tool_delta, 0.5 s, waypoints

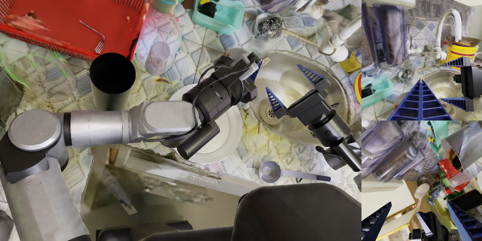R 472 650 326, -69 -4 73, -44 82 -37, 103. L 355 578 325, 77 2 64, 64 -5 -77, 2. Camera 842, 25 93 26, 97 -26 0

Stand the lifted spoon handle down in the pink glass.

R486507531498494521500 L500500500500500500498
